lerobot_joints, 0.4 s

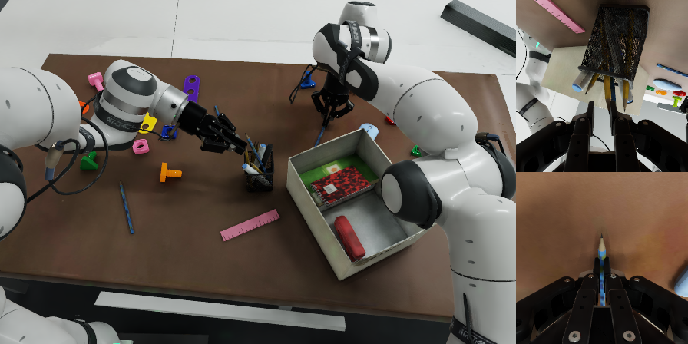R joints 12 58 3 -48 9 90 34, 678 -173 14, -30 11 -95, -34 -94 -1, 6. L joints -20 12 3 -120 -70 103 -69, 474 63 145, -27 -87 -41, 95 -15 -29, 21. Camera -8 -38 847, 51 6 -86, 9 -100 -2
{"right_j1.pos": 12.5, "right_j2.pos": 57.8, "right_j3.pos": 2.8, "right_j4.pos": -47.8, "right_j5.pos": 8.9, "right_j6.pos": 90.1, "right_j7.pos": 34.3, "right_grip.pos": 7, "left_j1.pos": -20.3, "left_j2.pos": 12.4, "left_j3.pos": 3.2, "left_j4.pos": -119.8, "left_j5.pos": -69.9, "left_j6.pos": 103.1, "left_j7.pos": -68.7, "left_grip.pos": 24}

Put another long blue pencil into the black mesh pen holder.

{"right_j1.pos": 12.2, "right_j2.pos": 55.6, "right_j3.pos": 3.2, "right_j4.pos": -41.9, "right_j5.pos": 9.3, "right_j6.pos": 82.1, "right_j7.pos": 34.1, "right_grip.pos": 0, "left_j1.pos": -16.6, "left_j2.pos": 7.9, "left_j3.pos": 5.1, "left_j4.pos": -122.5, "left_j5.pos": -65.5, "left_j6.pos": 98.6, "left_j7.pos": -68.4, "left_grip.pos": 24}
